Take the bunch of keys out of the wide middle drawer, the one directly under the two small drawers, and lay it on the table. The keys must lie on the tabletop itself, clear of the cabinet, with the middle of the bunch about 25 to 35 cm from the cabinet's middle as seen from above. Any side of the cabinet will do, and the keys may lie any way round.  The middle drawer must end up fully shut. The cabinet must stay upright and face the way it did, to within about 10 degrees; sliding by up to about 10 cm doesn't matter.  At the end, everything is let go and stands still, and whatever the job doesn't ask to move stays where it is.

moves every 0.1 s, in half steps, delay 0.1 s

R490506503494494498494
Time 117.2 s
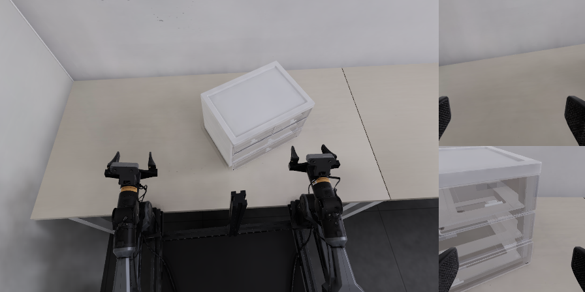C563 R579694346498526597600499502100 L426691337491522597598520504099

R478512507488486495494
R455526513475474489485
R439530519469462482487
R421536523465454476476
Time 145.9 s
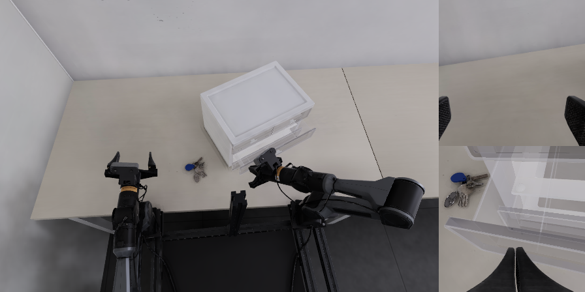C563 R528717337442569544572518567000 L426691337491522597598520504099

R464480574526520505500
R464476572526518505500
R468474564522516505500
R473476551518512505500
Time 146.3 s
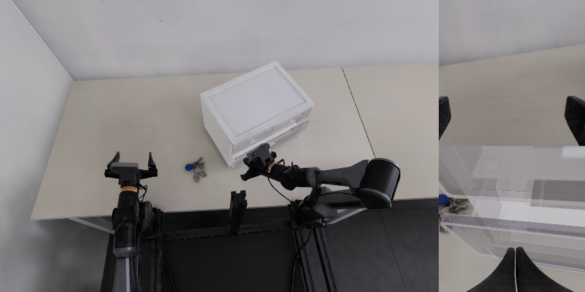C563 R524717345446565554577512562000 L426691337491522597598520504099

R475476545514512505500
R482476535512510507500
R487476525510506507500
R491476520510504507500
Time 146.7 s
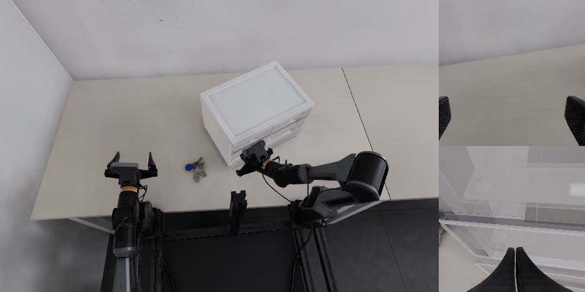C563 R522717349449563558580510560000 L426691337491522597598520504099

R491476518510504507500
R491476518510504507500
R491476518508504506500
R491476518508504508500
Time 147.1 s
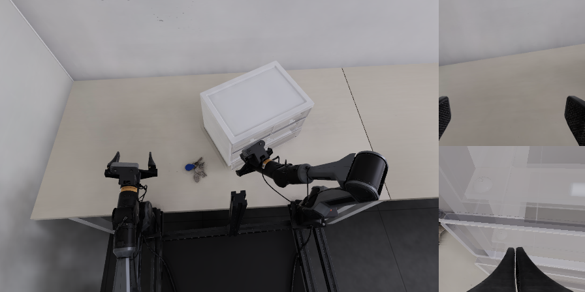C563 R522717349449563558580509560000 L426691337491522597598520504099

R491476518508504508500
R491476518508504508500
R491476518508504506500
R491476518508504506500
R491476518508504508500
R491476518508504508500
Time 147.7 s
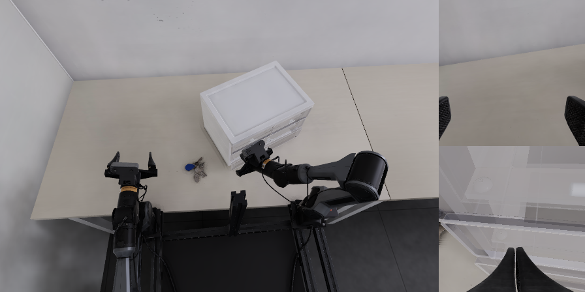C563 R522717349449563558580509560000 L426691337491522597598520504099

R500470502507502510514
R507464486507498510514
R520454461509492517535
R534456440507486518527
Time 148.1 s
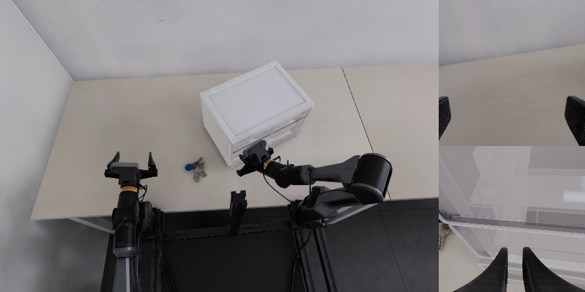C563 R522714348447560559579510561018 L426691337491522597598520504099

R533468442503486516525
R527476453501488514513
R513482475501494510506
R505488488502498508500
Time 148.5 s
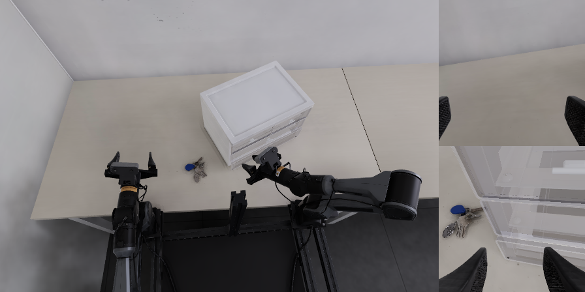C563 R527710339438555556573515566048 L426691337491522597598520504099

R500490498
R500490502
R500488502
R498488502
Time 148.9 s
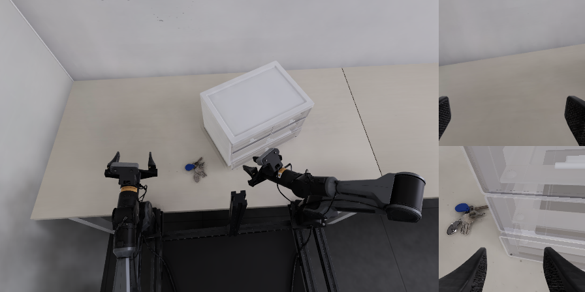C563 R527710338437555555572516567049 L426691337491522597598520504099

R500490502
R500490502
R500490502
R500490502
R500490502
R500490502
R500490502
R500490502
R500490502
R500490502
R500490502
R500490502
R500490502
R500490502
R500490502
R500490502
R500490502
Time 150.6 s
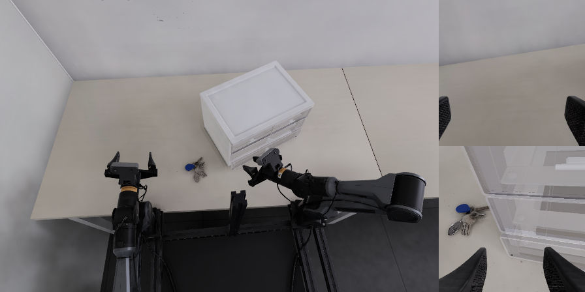C563 R527710338437554555572516567049 L426691337491522597598520504099

done
